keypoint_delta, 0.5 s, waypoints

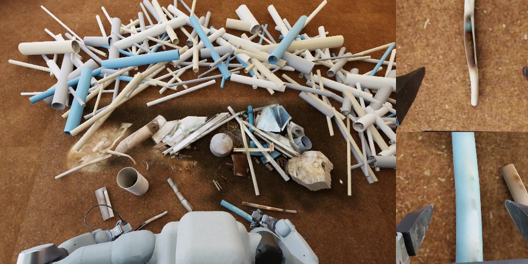R 353 1495 54, -43 87 25, 50 0 87, 82. L -407 1440 -28, 23 96 14, 53 0 -85, 100. Camera 1567, 1 91 41, 100 -1 0

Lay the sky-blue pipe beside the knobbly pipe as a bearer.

R477536514498500496503500504 L500500500502500496498500504
